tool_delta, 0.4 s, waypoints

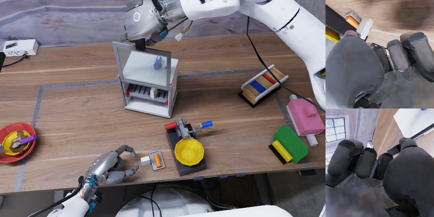R -63 491 538, -7 85 53, 98 17 -14, 25, tips -31 -140 247, -30 -175 249, -8 -135 152, 11 -139 143, 32 -146 135. L -98 825 306, 79 58 22, -28 0 96, 33, tips -22 146 241, -21 185 240, 0 141 147, 18 145 139, 35 150 128. Camera 885, 0 84 54, 100 0 0

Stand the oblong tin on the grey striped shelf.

R499500501500500500475t500500500i500500500m500500500l500500500 L498503538500500500499t500500500i500500500r500500500
